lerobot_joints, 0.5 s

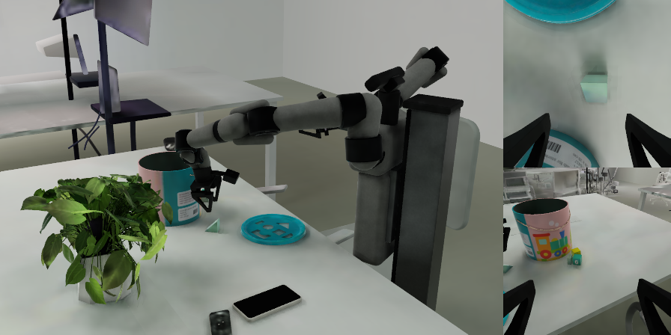R joints -21 126 -45 -145 80 -39 -18, 402 -224 254, 78 61 -15, 62 -79 -1, 89. L joints -81 34 -88 -50 -10 -63 -50, 460 204 94, -11 -20 -97, -37 92 -14, 63. Camera -660 1527 845, 55 -76 -34, -81 -59 0
{"right_j1.pos": -21.5, "right_j2.pos": 126.0, "right_j3.pos": -45.0, "right_j4.pos": -145.0, "right_j5.pos": 79.6, "right_j6.pos": -39.4, "right_j7.pos": -18.1, "right_grip.pos": 98, "left_j1.pos": -81.5, "left_j2.pos": 34.0, "left_j3.pos": -88.5, "left_j4.pos": -50.0, "left_j5.pos": -9.7, "left_j6.pos": -63.5, "left_j7.pos": -50.4, "left_grip.pos": 69}

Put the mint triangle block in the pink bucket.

{"right_j1.pos": -21.5, "right_j2.pos": 126.0, "right_j3.pos": -45.0, "right_j4.pos": -145.0, "right_j5.pos": 79.6, "right_j6.pos": -39.4, "right_j7.pos": -18.1, "right_grip.pos": 99, "left_j1.pos": -78.8, "left_j2.pos": 34.1, "left_j3.pos": -85.5, "left_j4.pos": -51.2, "left_j5.pos": -12.8, "left_j6.pos": -62.6, "left_j7.pos": -50.7, "left_grip.pos": 70}
